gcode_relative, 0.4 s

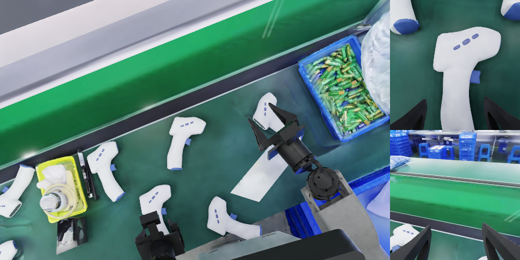R 393 -138 197, 91 37 -20, 37 -93 0, 58. L 202 176 48, 55 3 -84, 6 -100 0, 64. Camera 245 62 1303, 14 -4 -99, -26 -96 0

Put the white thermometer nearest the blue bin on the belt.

T1 G91 G1 X0.0 Y0.0 Z0.0 A0.0 B0.0 C0.0 S58.5
T2 G91 G1 X4.1 Y-0.4 Z-13.2 A-0.1 B-0.1 C-0.1 S64.9
